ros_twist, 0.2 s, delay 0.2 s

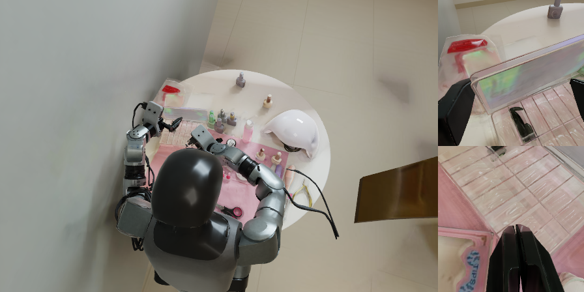R 334 100 27, 41 66 -62, 84 -54 -1, 0. L 394 206 100, 88 -32 -35, -35 -94 0, 82. Camera -82 -69 897, 44 9 -90, 21 -98 0

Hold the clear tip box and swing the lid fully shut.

right_twist: {linear: {x: -0.010, y: -0.006, z: 0.105}, angular: {x: -0.05, y: 0.02, z: -0.03}}
right_gripper: {position: 0.000}
left_twist: {linear: {x: -0.051, y: 0.011, z: -0.012}, angular: {x: 0.50, y: -0.14, z: 0.13}}
left_gripper: {position: 0.082}
